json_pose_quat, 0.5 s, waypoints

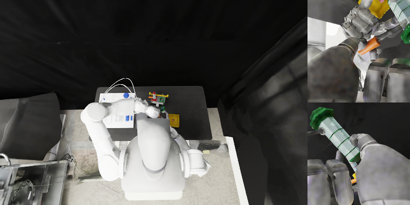R 383 -82 229, 73 -8 68, -24 -96 15, 27, tips -40 -78 197, -39 -114 197, -19 -77 100, 0 -79 94, 19 -84 81. L 317 -43 268, 6 -43 -90, -28 -87 40, 13, tips -39 87 192, -38 108 194, -17 76 101, 2 78 95, 22 81 85. Camera 48 -4 1268, 37 0 -93, -1 -100 -1
{"right": {"position": [0.383, -0.082, 0.229], "rotation": [0.142, 0.400, 0.018, 0.905], "gripper": 0.027, "thumb": [-0.040, -0.078, 0.197], "index": [-0.039, -0.114, 0.197], "middle": [-0.019, -0.077, 0.100], "ring": [0.000, -0.079, 0.094], "little": [0.019, -0.084, 0.081]}, "left": {"position": [0.317, -0.043, 0.268], "rotation": [0.214, 0.966, -0.134, 0.059], "gripper": 0.013, "thumb": [-0.039, 0.087, 0.192], "index": [-0.038, 0.108, 0.194], "middle": [-0.017, 0.076, 0.101], "ring": [0.002, 0.078, 0.095], "little": [0.022, 0.081, 0.085]}}

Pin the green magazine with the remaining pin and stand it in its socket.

{"right": {"gripper": 0.000, "index": [-0.039, -0.113, 0.197]}, "left": {"position": [0.337, -0.049, 0.269], "rotation": [0.214, 0.966, -0.133, 0.060], "gripper": 0.000}}
